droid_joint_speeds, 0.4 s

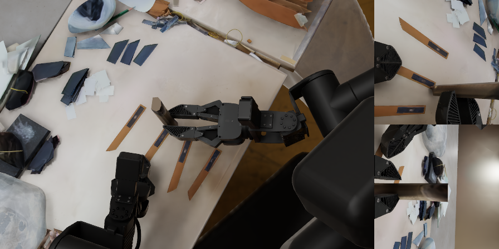R joints -26 -41 86 -104 -37 -13 -27, 364 66 76, 67 70 -26, 71 -70 -5, 24. L joints -63 72 -111 -121 61 14 14, 339 169 19, 44 -47 -76, -73 -68 0, 0. Camera 147 192 1205, 16 -13 -98, -62 -79 0

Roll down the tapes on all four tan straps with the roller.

[-0.03, -0.04, -0.02, -0.10, -0.03, 0.06, -0.02, 1.00, 0.00, 0.00, 0.00, 0.00, 0.00, 0.00, 0.00, 1.00]
